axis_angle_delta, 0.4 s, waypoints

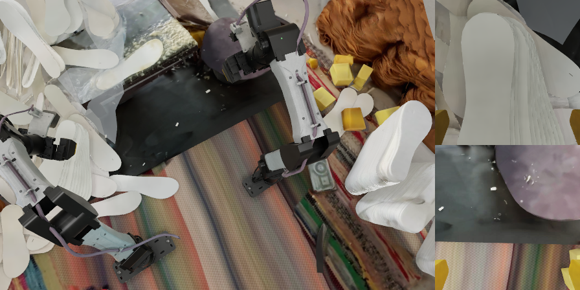R 271 -298 316, 46 -1 -89, -3 -100 -1, 94. L 414 294 194, 28 -27 -92, -70 -71 -1, 94. Camera -113 43 1023, 29 -19 -94, -54 -84 0

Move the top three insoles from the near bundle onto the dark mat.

left position: 3.1 0.1 -2.6; rotation: -0.11 -0.58 -0.81 5.2
